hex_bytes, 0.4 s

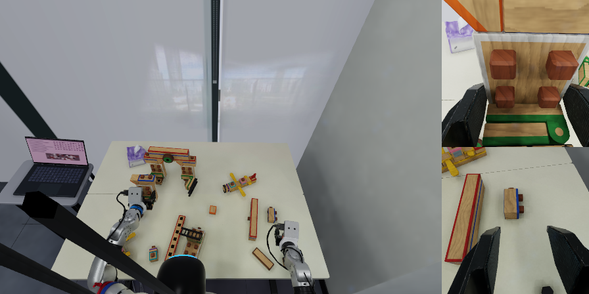R 270 848 341, 10 56 83, 99 1 -12, 41. L -302 815 487, 4 34 94, 100 -3 -4, 64. Camera 1000, 2 73 68, 100 -2 0

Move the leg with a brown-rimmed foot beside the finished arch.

8008008008008008007F377351F84BA0A81473FB99
